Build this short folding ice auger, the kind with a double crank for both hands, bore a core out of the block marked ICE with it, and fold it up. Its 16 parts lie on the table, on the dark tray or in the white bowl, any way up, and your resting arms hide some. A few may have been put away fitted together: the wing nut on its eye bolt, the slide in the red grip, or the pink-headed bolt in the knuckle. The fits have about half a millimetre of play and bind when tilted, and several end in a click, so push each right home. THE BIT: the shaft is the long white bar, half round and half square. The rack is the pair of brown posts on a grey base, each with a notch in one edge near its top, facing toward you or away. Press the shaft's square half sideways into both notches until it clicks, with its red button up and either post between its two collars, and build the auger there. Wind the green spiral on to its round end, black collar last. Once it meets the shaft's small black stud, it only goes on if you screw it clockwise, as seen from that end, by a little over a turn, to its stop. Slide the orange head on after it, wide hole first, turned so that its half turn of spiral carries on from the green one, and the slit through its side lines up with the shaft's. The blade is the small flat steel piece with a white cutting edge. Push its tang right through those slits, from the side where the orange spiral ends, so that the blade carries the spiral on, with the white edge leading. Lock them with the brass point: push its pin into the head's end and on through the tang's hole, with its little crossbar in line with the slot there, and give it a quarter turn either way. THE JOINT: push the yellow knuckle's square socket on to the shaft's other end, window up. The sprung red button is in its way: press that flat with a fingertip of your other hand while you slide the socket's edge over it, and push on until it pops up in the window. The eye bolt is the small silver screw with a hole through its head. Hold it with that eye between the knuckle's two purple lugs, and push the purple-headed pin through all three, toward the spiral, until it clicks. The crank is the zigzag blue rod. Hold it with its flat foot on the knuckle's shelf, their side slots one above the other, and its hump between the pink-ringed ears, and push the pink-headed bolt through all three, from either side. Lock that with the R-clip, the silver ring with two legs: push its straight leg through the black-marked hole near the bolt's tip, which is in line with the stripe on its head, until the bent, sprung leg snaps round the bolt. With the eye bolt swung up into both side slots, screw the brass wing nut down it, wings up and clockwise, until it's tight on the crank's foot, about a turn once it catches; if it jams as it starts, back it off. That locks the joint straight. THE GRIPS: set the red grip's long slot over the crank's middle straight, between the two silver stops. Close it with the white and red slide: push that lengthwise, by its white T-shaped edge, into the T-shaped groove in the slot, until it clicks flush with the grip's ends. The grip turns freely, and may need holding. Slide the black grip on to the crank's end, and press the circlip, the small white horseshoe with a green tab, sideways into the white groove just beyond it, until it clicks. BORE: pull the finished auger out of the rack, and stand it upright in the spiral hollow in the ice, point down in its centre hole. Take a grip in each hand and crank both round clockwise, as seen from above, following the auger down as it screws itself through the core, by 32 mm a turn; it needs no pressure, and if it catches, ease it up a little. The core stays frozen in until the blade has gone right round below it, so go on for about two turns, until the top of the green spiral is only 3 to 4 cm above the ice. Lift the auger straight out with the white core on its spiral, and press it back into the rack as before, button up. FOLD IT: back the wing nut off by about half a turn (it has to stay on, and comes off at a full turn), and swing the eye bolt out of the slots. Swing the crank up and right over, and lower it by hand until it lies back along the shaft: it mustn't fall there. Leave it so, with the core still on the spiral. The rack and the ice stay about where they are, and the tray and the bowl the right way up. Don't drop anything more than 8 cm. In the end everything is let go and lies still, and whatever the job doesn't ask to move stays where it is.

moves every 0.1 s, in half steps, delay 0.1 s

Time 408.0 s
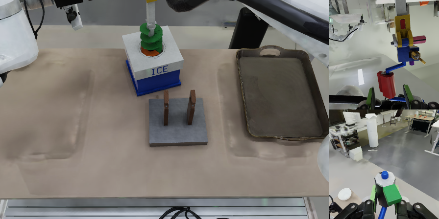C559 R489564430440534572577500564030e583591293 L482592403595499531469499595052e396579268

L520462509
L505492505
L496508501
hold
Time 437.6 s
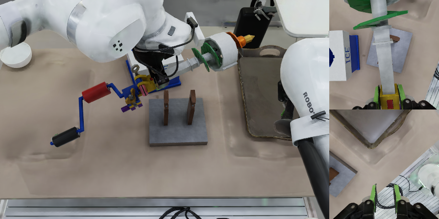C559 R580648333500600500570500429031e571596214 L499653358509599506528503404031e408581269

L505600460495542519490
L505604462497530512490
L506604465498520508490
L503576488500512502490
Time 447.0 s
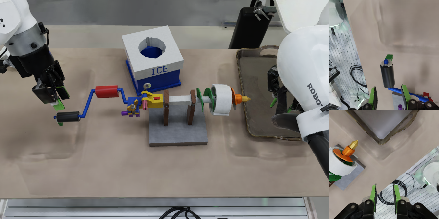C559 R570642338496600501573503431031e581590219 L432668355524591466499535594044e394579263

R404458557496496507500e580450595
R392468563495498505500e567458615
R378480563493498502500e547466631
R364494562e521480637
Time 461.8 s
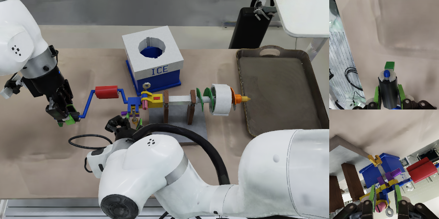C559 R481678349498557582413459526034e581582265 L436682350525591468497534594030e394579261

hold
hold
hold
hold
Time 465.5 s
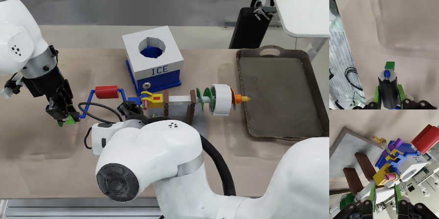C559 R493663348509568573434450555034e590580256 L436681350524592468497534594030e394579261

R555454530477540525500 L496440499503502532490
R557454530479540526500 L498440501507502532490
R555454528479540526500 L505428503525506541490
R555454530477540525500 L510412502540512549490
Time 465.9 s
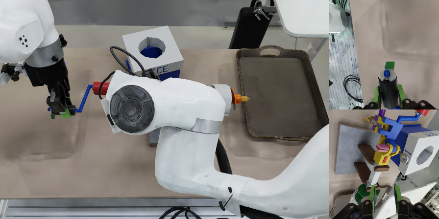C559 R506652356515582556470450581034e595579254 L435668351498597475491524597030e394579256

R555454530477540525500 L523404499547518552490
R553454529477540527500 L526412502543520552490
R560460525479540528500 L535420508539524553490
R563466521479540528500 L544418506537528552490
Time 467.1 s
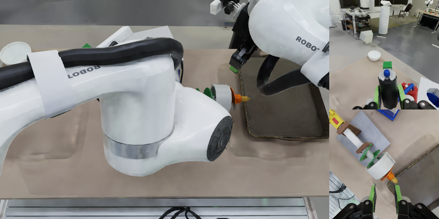C559 R553640367488599508567502574034e606579251 L469622353439535571570482569030e405579251

R588500503481540528500 L593480508500550549490
R589500505479540528500 L595488508498550551490
R589500505479540528500 L597500509493550548490
R589500505481540528500 L595508506489550547490
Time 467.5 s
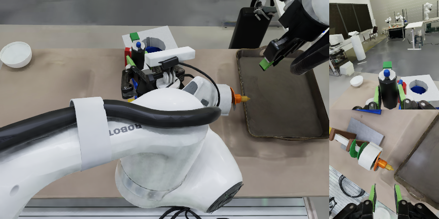C559 R573641368470595500584526548034e610580249 L490618355462516591592513537030e406579251

R587498507481540528500 L593516506482548547490
R587498507480540530500 L593524508480546549490
R588498511481540528500 L591534507474544547490
R588500511481540528500 L589542507470544546490
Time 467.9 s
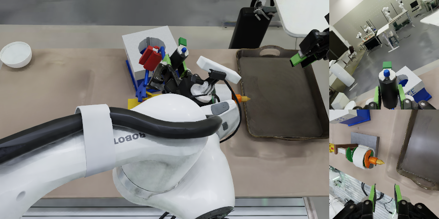C559 R593641370451587499586549514034e612580251 L510622355490520597587549499030e407579253

R548498505488522516500 L583550506464540547490
R510498502497504505500 L579556505462538546490
R485496503 L576566502458532547490
L569572502454530546490
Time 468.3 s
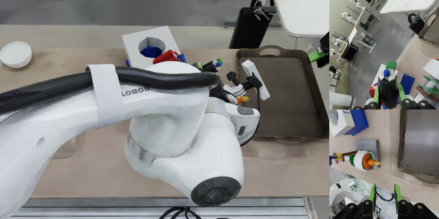C559 R601641371443582500582557499034e613580254 L528636356507548588555571456030e413581263

R506500499 L562578500454524546490
L553582501456518547490
L541574500473508543490
L531562499489500536490
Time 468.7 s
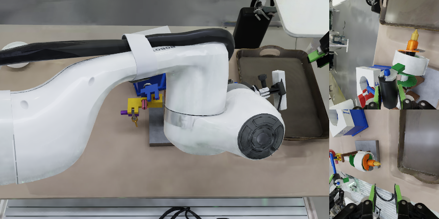C559 R602641371443582500582557499034e613580254 L538651356500571571526569432030e424587275

L521548497499500529490
L519542498498500524490
L514532503498500518490
L510528500498500516490
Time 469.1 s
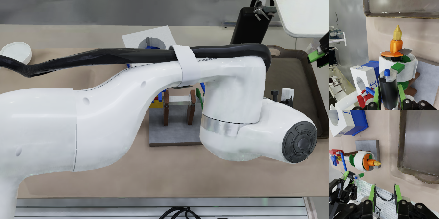C559 R602641371443582501582557499034e613580254 L542662356484571569511571430030e437595282

L509522498499500514490
L508520500499500512490
L508522502499500512490
L506522499499500512490
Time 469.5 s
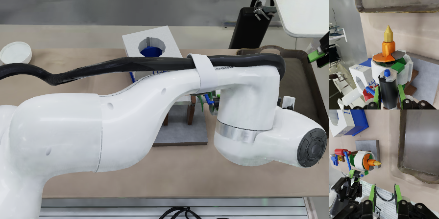C559 R602641371443582501582557499034e613580254 L542667356477569569504571430030e443600284

L504512499
L504502501
L504498501
hold
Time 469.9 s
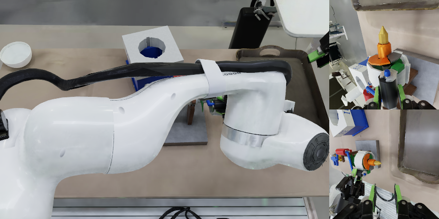C559 R602641371442582501582558499034e613580254 L543669356474567569501572430030e445603285

L504504499
L504504499
hold
hold
hold
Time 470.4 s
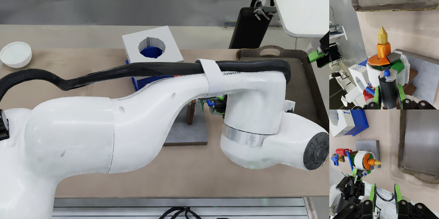C559 R602641371442582501582558499034e613580254 L543669356474568569501571430030e446603285

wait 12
L500500500500502498514
L500498500500502498508
L500498498500500500515
L492498500500498502509
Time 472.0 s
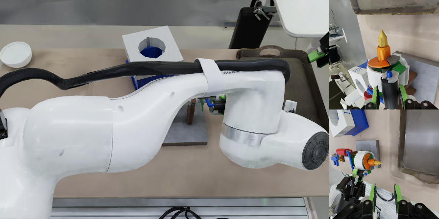C559 R602641371442582501582558499034e613580254 L544669356476569569501571429037e445603285

L496502501500498502517
L498500501500500500512
L496500501500500500521
L498498500500500500513
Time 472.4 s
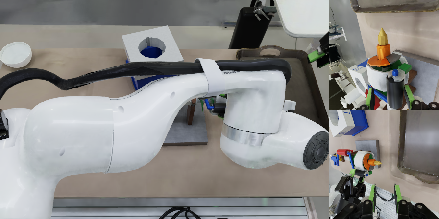C559 R602641371442582501582558499034e613580254 L543669356475568568501571429056e445603285

L498500500500500500511
hold
hold
hold
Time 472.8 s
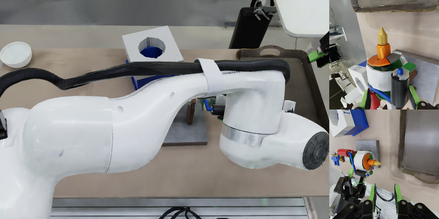C559 R602641371442582501582558499034e613580254 L543669356475568568501571429067e445603285

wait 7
L500498500500500500507
L500498500500500500507
L501496494500500500510
L504494491500500500505
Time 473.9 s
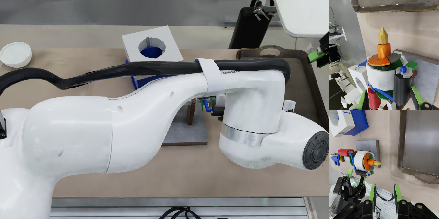C559 R602641371442582501582558499034e613580254 L543669356475568568501571429075e445602284

L507480479
L509468469
L512460466
L512460468
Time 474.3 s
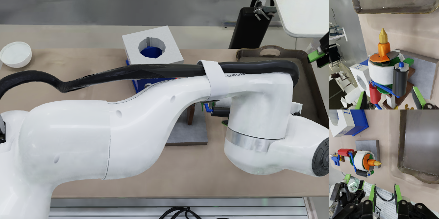C559 R602641371442582501582558499034e613580254 L545664351475568569501571430079e445602282

L510450476
L508438477
L507424481
L506422483
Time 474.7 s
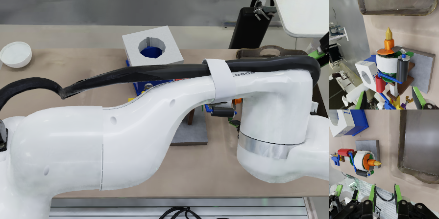C559 R602641371442582501582558499034e613580254 L547652346475568569501571430079e447601279

L504456491
L501492496
L501512502
L501504502
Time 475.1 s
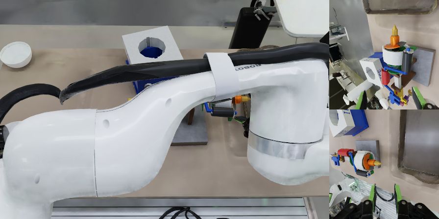C559 R602641371442582501582558499034e613580254 L548645344475568569501571430079e448602277

hold
hold
hold
hold
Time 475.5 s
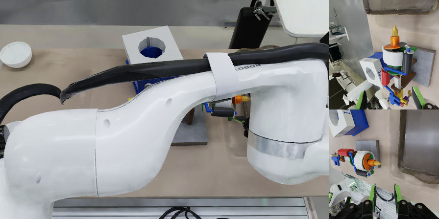C559 R602641371442582501582558499034e613580254 L548645344475568569501571430079e448602278

hold
hold
hold
hold
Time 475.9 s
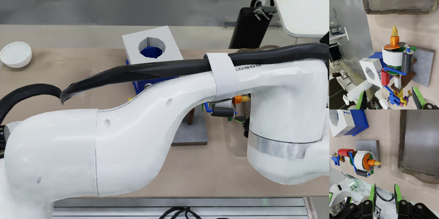C559 R602641371442582501582558499034e613580254 L548645344475568568501571430079e448602278

hold
hold
hold
hold
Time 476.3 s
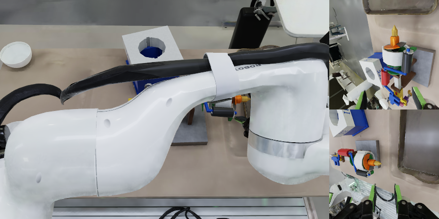C559 R602641371442582501582558499034e613580254 L548645344475568568501571430079e448602278

hold
hold
hold
hold
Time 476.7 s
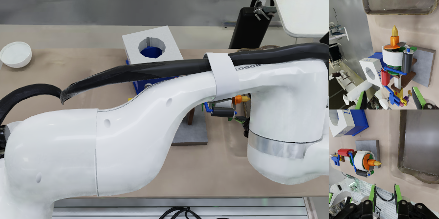C559 R602641371442582501582558499034e613580254 L548645344475568568501571430079e448602278

done
